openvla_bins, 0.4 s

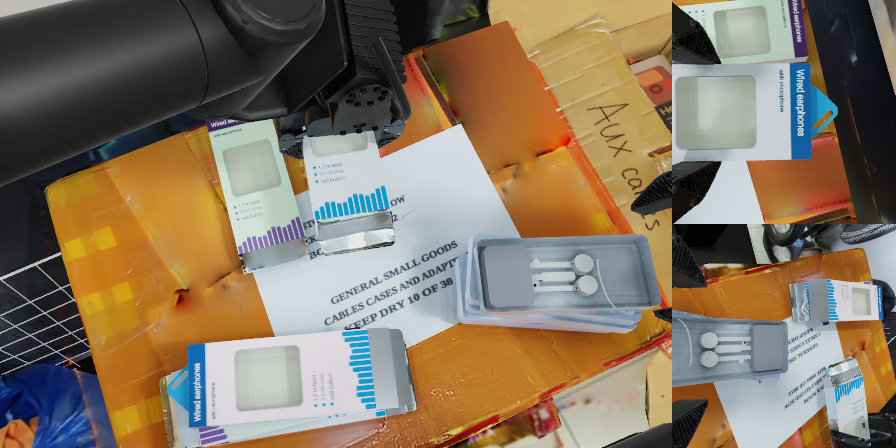R 277 31 574, -64 29 71, -4 -94 35, 95. L 2 -89 683, -5 19 98, 99 -14 7, 80. Camera 698, 0 -35 -94

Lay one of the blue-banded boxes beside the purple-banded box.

128 128 128 128 128 128 223 131 127 143 127 124 112 106
